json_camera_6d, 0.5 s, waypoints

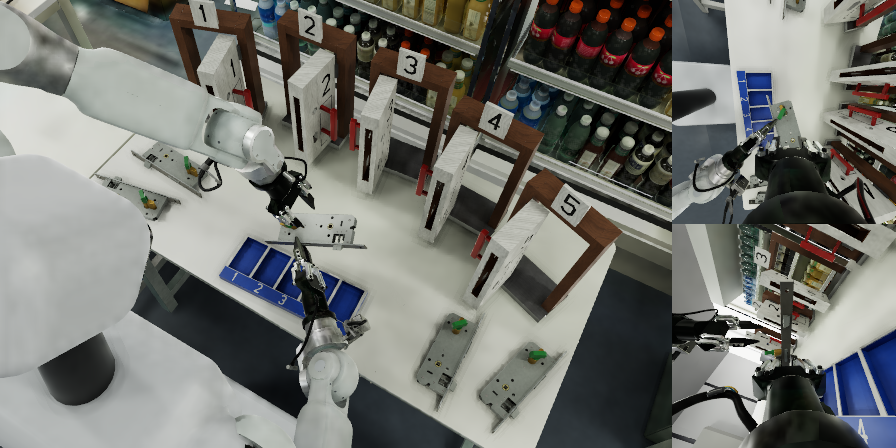R -78 39 1208, -25 -84 49, 39 37 84, 20. L -59 -16 1143, 34 41 85, 46 -86 23, 44. Camera 1179, 0 -51 -86
{"right": {"position": [-0.078, 0.039, 1.208], "rotation": [0.885, -0.400, -0.238, 0.394, 0.371, 0.841], "gripper": 0.020}, "left": {"position": [-0.059, -0.016, 1.143], "rotation": [-0.819, -0.310, 0.483, 0.459, -0.859, 0.228], "gripper": 0.044}}

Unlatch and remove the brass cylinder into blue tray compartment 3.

{"right": {"position": [-0.078, 0.040, 1.208], "rotation": [0.885, -0.399, -0.238, 0.394, 0.370, 0.841], "gripper": 0.000}, "left": {"position": [-0.110, -0.024, 1.153], "rotation": [-0.431, -0.557, 0.710, 0.721, -0.686, -0.100], "gripper": 0.036}}
